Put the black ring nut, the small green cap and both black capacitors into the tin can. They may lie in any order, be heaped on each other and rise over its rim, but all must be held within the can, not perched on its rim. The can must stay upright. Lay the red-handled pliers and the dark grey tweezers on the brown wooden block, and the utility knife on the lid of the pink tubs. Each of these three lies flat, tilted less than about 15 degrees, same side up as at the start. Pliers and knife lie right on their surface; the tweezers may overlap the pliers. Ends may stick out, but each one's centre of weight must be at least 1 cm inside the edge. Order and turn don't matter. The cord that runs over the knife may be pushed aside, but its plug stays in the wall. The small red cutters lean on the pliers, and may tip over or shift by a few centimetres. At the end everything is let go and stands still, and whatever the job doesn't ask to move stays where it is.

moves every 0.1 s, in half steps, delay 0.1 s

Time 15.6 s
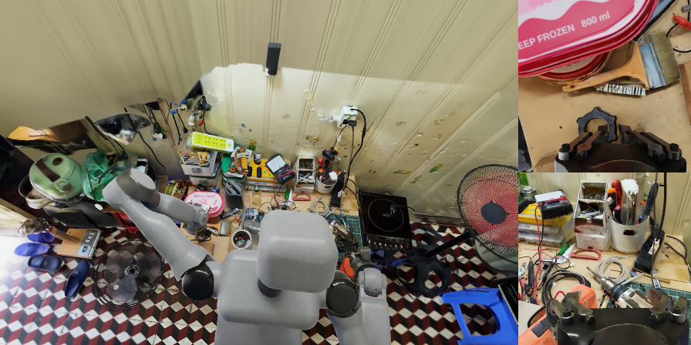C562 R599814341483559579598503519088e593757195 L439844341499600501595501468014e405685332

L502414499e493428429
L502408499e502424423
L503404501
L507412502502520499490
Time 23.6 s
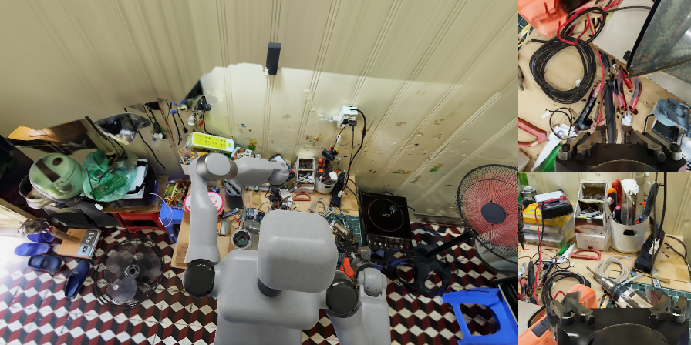C562 R599814341483559579598503519088e593757195 L531835378509598484411500454019e459705363

L503512497500496500512
L506526494499494498509e485538505
L509536490499494498500e484552508
L509548484499492498500
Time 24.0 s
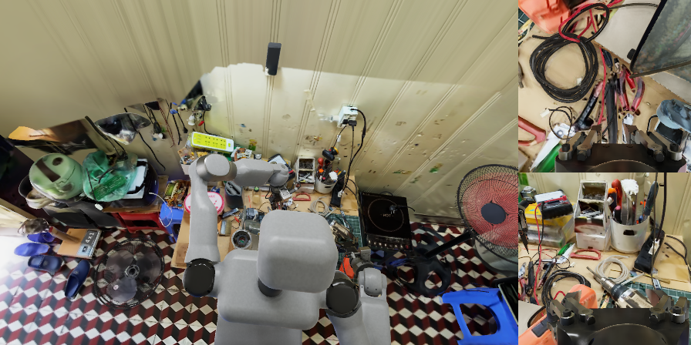C562 R599814341483559579598503519088e593757195 L532838378509598485413501451029e458709364

L512552485500492500500
L508554487
L504552488e494562502
L502542493e487560500
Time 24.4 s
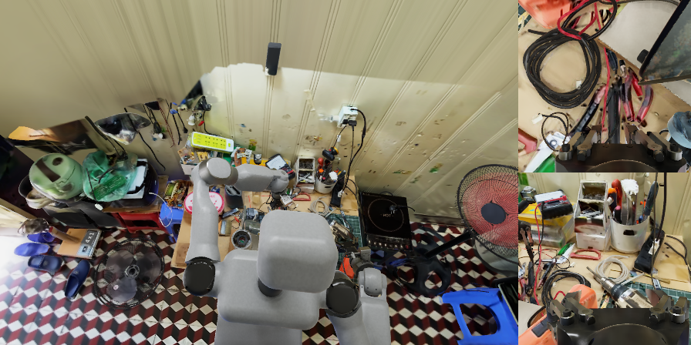C562 R599814341483559579598503519088e593757195 L534848376510598485415501448029e458717365

L507532489
L505520496
L504514499
L502506499
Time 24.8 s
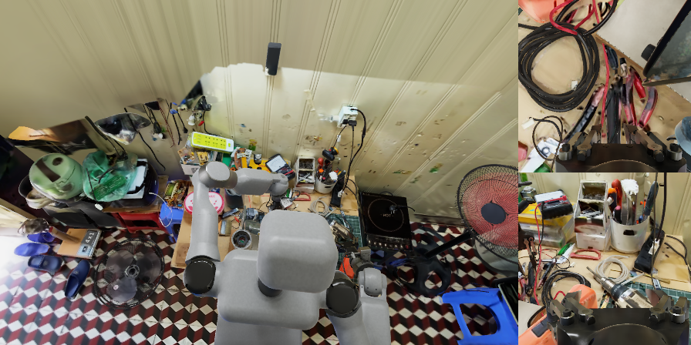C562 R599814341483559579598503519088e593757195 L534854375510598485415501447029e457725365

Le494510500
Le494510500
hold
hold
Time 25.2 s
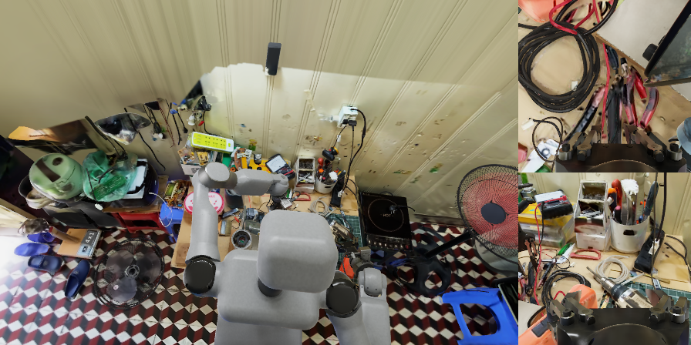C562 R599814341483559579598503519088e593757195 L534854374510598485415501448029e457726365

hold
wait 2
L500500500500500500471
L500500500500500500471
L500502500500500500480
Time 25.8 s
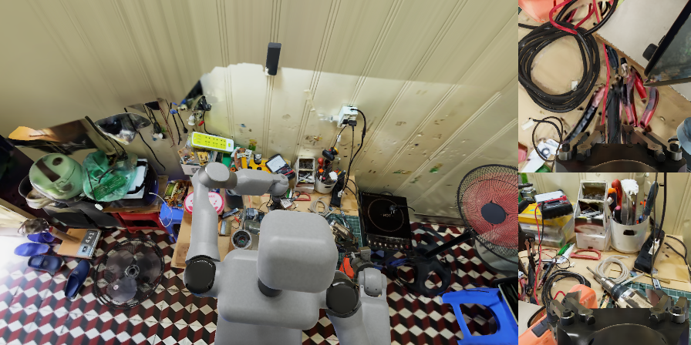C562 R599814341483559579598503519088e593757195 L534854374510598485415501448019e457726365

L500500500500500500482
L500500500500500500482
L500500500500500500482
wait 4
L500494500
L500486500
L499468503
L497454505
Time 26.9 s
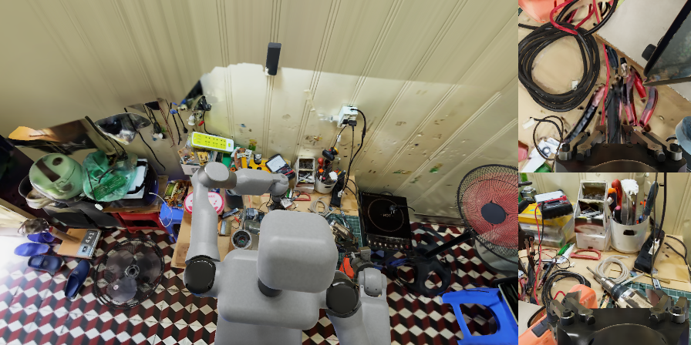C562 R599814341483559579598503519088e593757195 L534853375510598485415501448019e456725365

L493440517e472476497
L490430527e467476496
L495420523
L501414515
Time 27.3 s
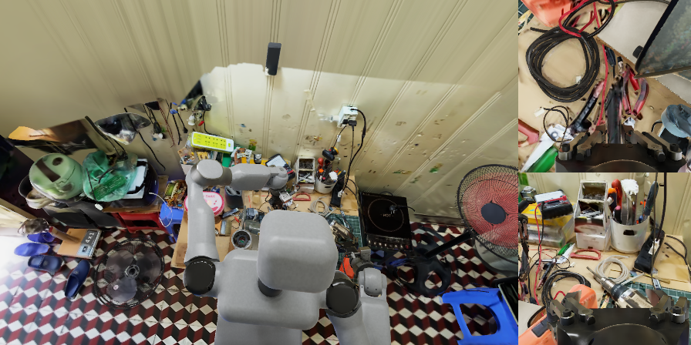C562 R599814341483559579598503519088e593757195 L532841378510598485415500447019e451720364

L503404503
L503398501499498498490
L487396492499490498490e453454484
L468400486502482499490e433454476
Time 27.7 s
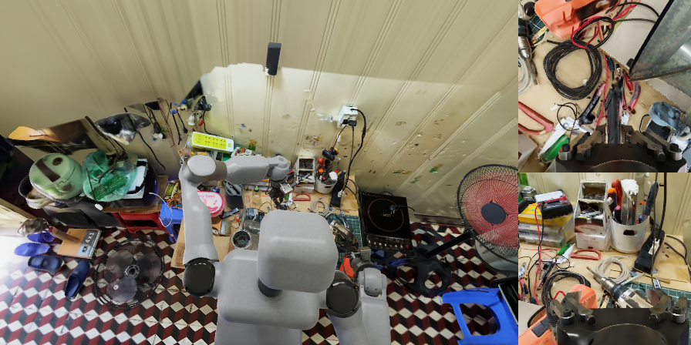C562 R599814341483559579598503519088e593757195 L531822379510598484416500446019e445711362

L430424467501478497490
L404448454499476498490
L382474445497476499490
L382488443500480500490
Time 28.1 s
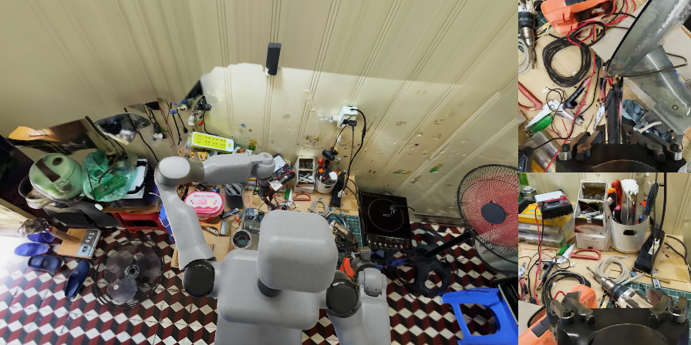C562 R599814341483559579598503519088e593757195 L515809373514598487427501432019e426704354

L378498440500480500490
L380500437497480499490
L379504435497478499490
L378508433500478500490
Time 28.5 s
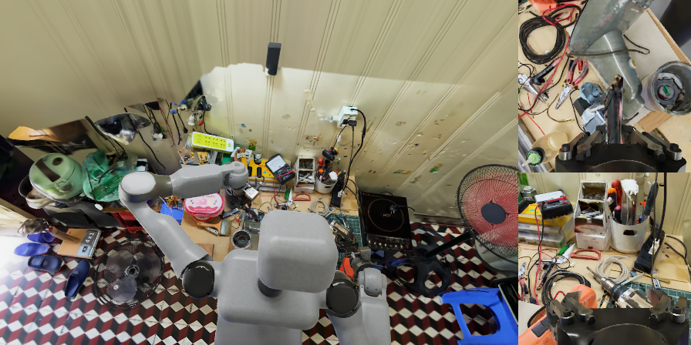C562 R599814341483559579598503519088e593757195 L491808363516598489438501421019e402704337

L382514426498478501490
L385516423497476499490
L390522419497474499490
L395526415499474498490
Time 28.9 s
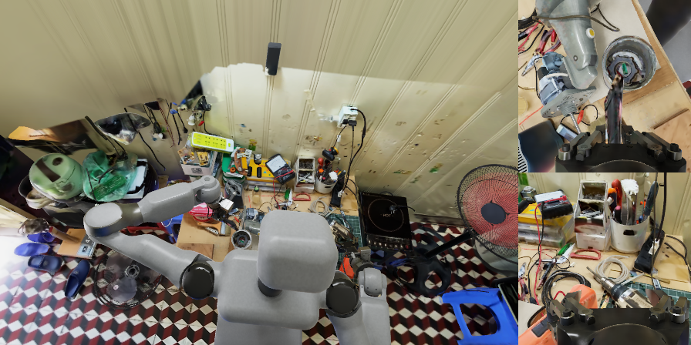C562 R599814341483559579598503519088e593757195 L466811350517598492453501412019e383711308

L403530412499474498490
L409534410499474498490
L413540411499474498490
L417546410499472498490
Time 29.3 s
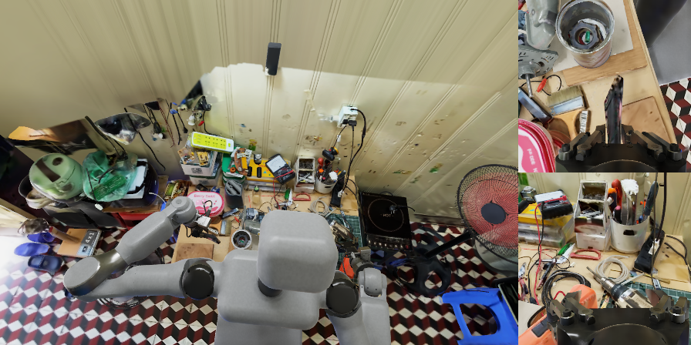C562 R599814341483559579598503519088e593757195 L444818333518598495469501405019e377727269

L421558417500470500490
L427568421498470501490
L449582443497472499490e531476430
L468592462497476499490e509476478
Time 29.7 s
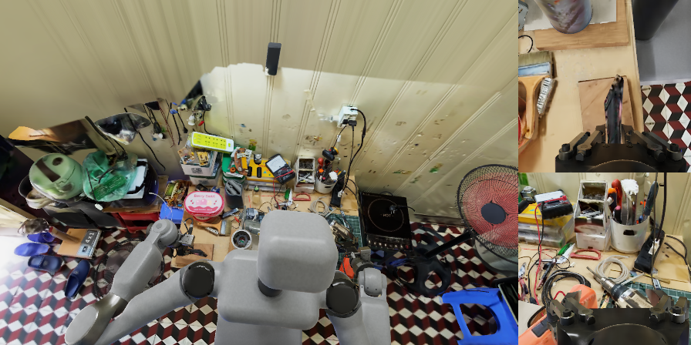C562 R599814341483559579598503519088e593757195 L429830319518598500489502401019e386734238

L485580475497486499490
L497566486497494499490
L501542497
L502524499
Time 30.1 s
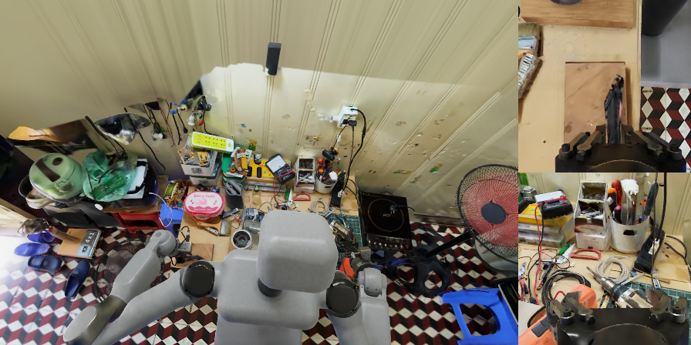C562 R599814341483559579598503519088e593757195 L426844315519598501498501400019e386731237

L501508502
hold
hold
hold
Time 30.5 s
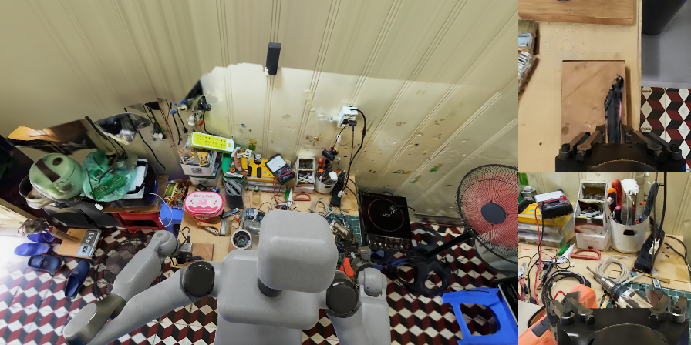C562 R599814341483559579598503519088e593757195 L426846315519598500498501400019e385732238

L501500502500500500514
L501500502500500500507
L501500502500500500505
hold
L502492499
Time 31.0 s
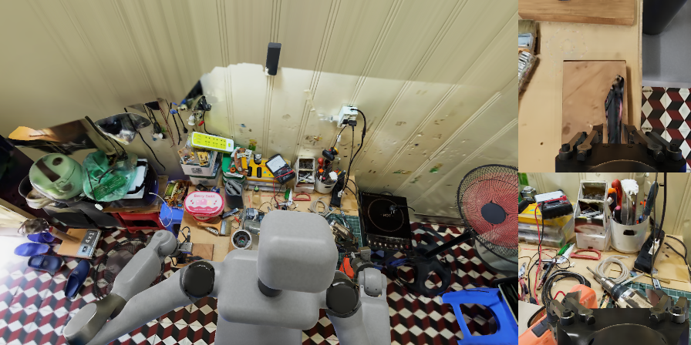C562 R599814341483559579598503519088e593757195 L426846315518598500498501400026e385732239

L502484499
L502458499500504500500
L502438499500506500500
L523420518503516501500
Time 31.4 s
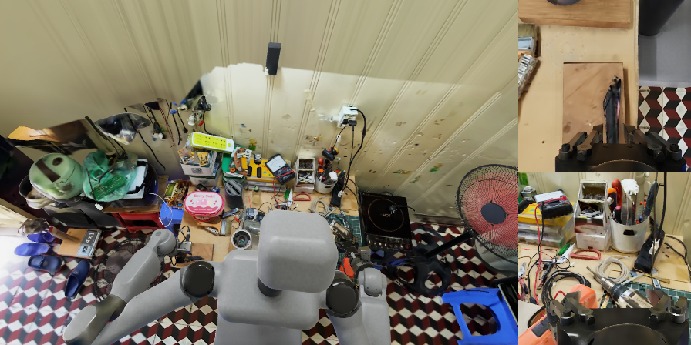C562 R599814341483559579598503519088e593757195 L426841315518598499496500400026e385731238

L544414531503528501500
L575422553503534501500
L590436567503534501500e444472652
L602446571500536500500e449456692
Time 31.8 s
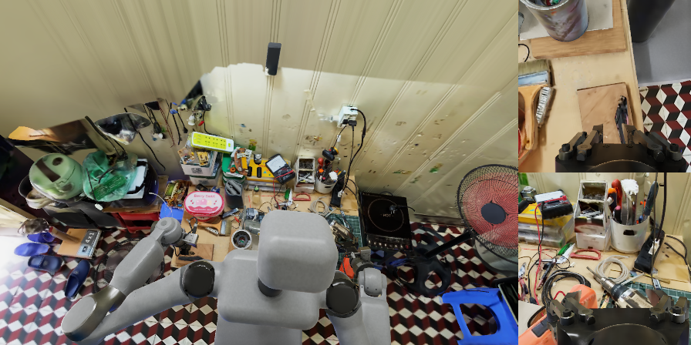C562 R599814341483559579598503519088e593757195 L436826322517598496479500402026e382729249

L605454572501536502500
L606460576501536502500
L608464576501536502500
L609470579501534502500
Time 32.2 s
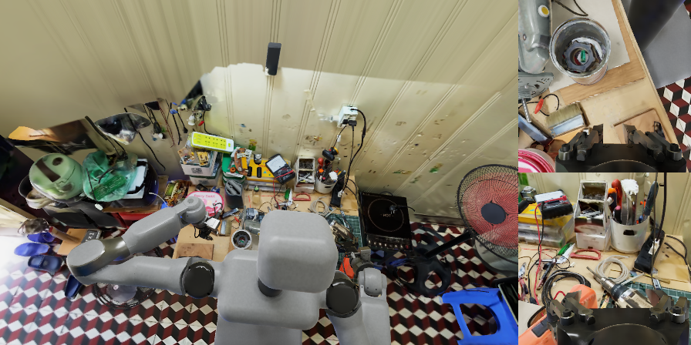C562 R599814341483559579598503519088e593757195 L458817335516598491456499410026e377719290

L612472581502532499500
L612478582502530499500
L615482579502530499500e607458650
L620488580502530499500e617466634
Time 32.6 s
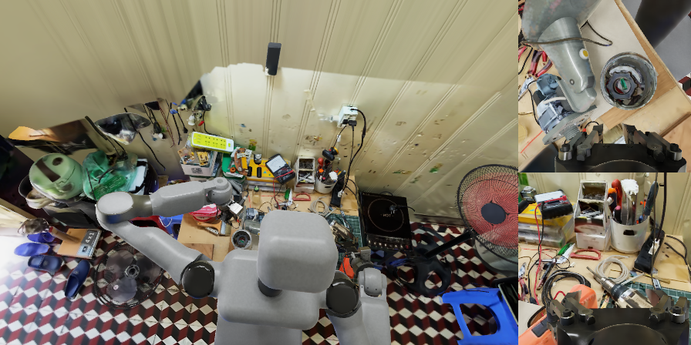C562 R599814341483559579598503519088e593757195 L481812350514598488437499422026e392708326

L618490581503528501500
L620498580502528499500
L619506578500528500500
L611532572500530500500
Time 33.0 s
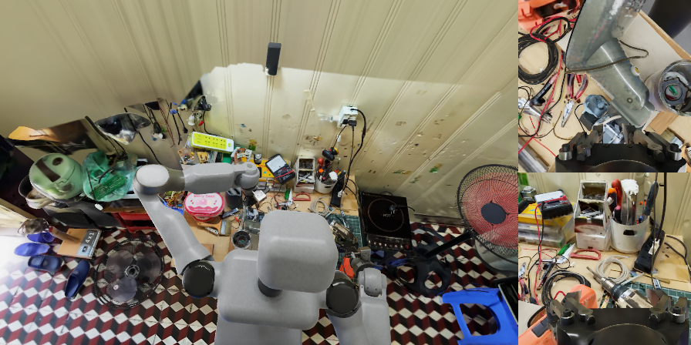C562 R599814341483559579598503519088e593757195 L505811365511598486422500438026e416704349

L606554570501532497500
L571586548500530500500
L544604531500526500500
L515598508498516501500
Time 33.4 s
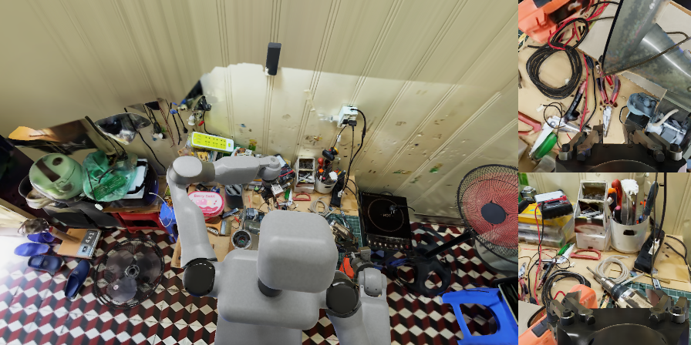C562 R599814341483559579598503519088e593757195 L523823377509598484410501457026e438711361

L504580499498510501500
L499550496
L500530494
L501512497
